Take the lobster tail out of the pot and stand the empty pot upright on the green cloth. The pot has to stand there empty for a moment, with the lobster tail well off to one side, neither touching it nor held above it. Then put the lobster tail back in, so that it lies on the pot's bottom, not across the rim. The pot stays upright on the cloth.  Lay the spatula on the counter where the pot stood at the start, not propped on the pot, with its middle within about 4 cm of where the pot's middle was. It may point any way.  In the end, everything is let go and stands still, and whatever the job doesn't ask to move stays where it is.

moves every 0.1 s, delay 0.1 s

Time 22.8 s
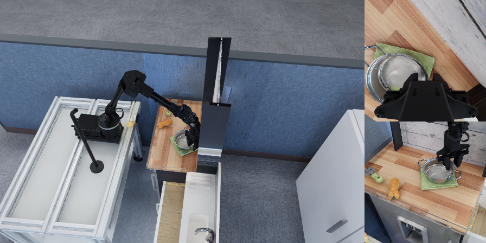C552 R514752418501600501435500576024

R499503500
R499502501
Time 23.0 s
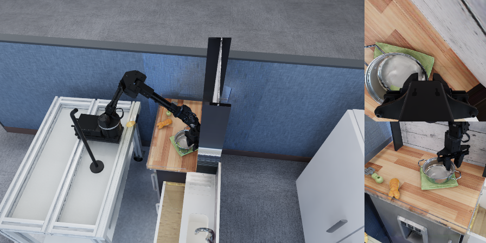C552 R514753418501600501435500576024

hold
hold
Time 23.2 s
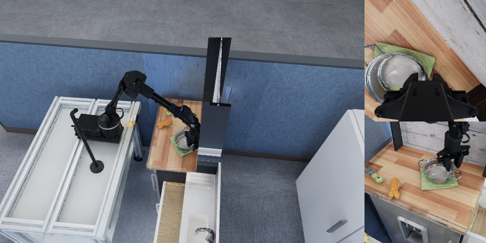C552 R513753418501600501435500576024

R500481502499500500514
R501462504498500499514
